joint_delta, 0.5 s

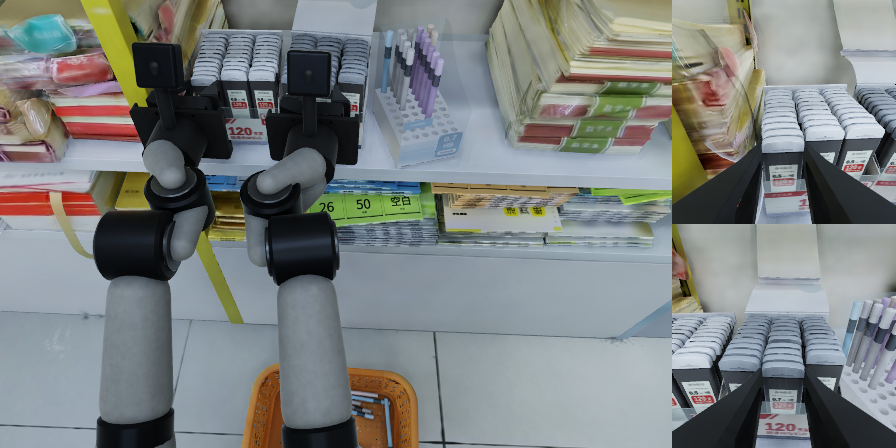R joints -4 -35 -14 -92 -29 28 12, 727 16 697, 100 -3 -8, -3 -100 0, 32. L joints -11 -9 2 -109 -7 37 -4, 728 163 697, 99 -4 -10, -4 -100 1, 32. Torso joints 240. Base. Camera 276 -24 1078, 56 3 -83, 5 -100 0

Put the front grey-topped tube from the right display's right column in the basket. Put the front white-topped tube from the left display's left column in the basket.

R438467500457487610493495 L418493513463500606499494 B500500500
